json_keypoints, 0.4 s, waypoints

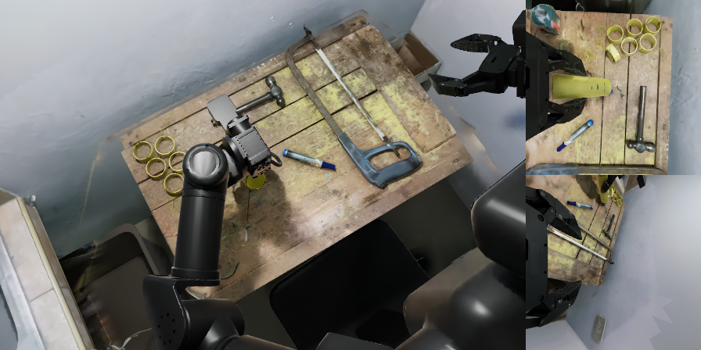R 377 -316 210, 77 26 -58, 31 -95 -1, 95. L 425 146 64, 10 0 -99, -3 -100 0, 52. Camera 189 254 966, 22 -14 -96, -55 -84 0
{"right": {"points": [284.6, -347.4, 279.4, 359.5, -261.6, 210.9, 395.2, -370.4, 209.4]}, "left": {"points": [412.8, 146.2, 182.9, 424.4, 110.7, 63.3, 426.3, 182.2, 63.7]}}

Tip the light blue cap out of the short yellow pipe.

{"left": {"points": [373.5, 146.7, 184.8, 385.1, 117.2, 65.3, 386.7, 176.7, 65.6]}}
